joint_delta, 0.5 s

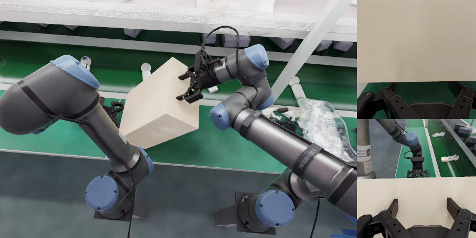R joints -48 -83 -118 -29 125 -35, 379 66 359, 0 78 -63, 100 0 0, 88. L joints -39 -114 -121 -101 53 165, 379 308 67, 0 -95 -32, -100 0 -1, 88. Camera -91 40 1015, 46 2 -89, 8 -100 2

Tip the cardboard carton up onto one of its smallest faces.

R510494509500494508500 L501485508484501509500
